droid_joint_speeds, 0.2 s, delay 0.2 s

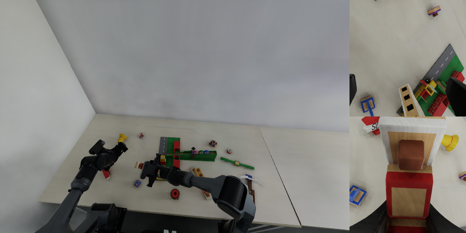R joints 64 107 -61 -2 -5 -27, 224 155 148, 37 71 -61, 91 -15 38, 31. L joints 5 56 -38 -9 42 -47, 244 303 213, 54 -6 -84, 65 -60 46, 99. Camera -93 -7 906, 69 4 -72, 10 -99 3

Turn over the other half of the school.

[0.02, 0.11, -0.23, -0.26, 0.31, -0.41, 1.00, 0.00, 0.00, 0.00, 0.00, 0.00, 0.00, 0.00]
